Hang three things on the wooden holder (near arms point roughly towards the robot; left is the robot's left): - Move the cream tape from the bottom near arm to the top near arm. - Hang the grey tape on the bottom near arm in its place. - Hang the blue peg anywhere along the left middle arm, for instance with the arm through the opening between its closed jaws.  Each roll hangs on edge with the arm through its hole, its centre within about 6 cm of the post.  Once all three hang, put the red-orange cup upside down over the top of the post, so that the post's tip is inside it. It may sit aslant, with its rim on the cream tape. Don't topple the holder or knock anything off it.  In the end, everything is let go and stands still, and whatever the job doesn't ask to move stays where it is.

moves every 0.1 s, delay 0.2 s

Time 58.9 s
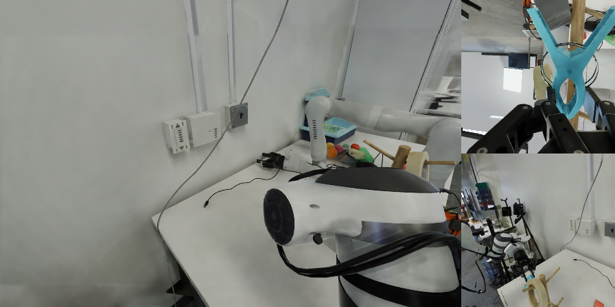C527 R583575332584531545452506587034e586499213

R499501507
R499500504
R499499502
hold
hold
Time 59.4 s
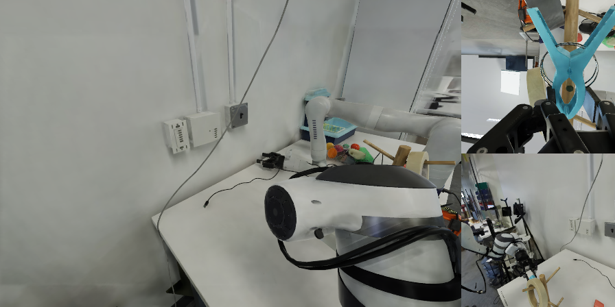C527 R583576334583532546450505587034e586499213

hold
hold
hold
hold
hold
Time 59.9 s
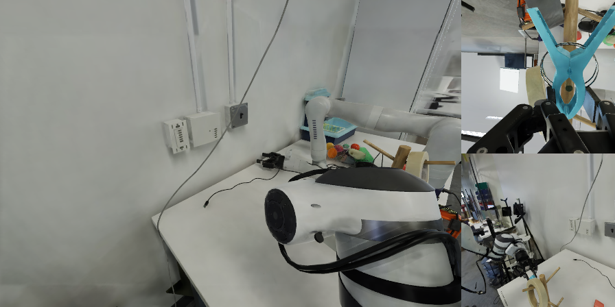C527 R583576334583530546450505586034e586500213

R502501502
R505503504500501500490
R509505507
R511507509
R511508509
R511508507
R510509506
